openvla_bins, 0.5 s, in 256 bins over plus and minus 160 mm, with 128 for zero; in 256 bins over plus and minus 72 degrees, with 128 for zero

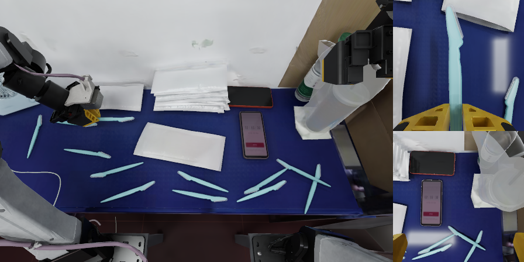R 274 -98 317, 0 -2 100, 100 -1 0, 94. L -284 -39 537, 49 40 77, 3 88 -48, 9. Camera 541, -1 -45 -89

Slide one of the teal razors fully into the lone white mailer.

128 128 128 128 128 128 255 128 141 152 130 133 128 0
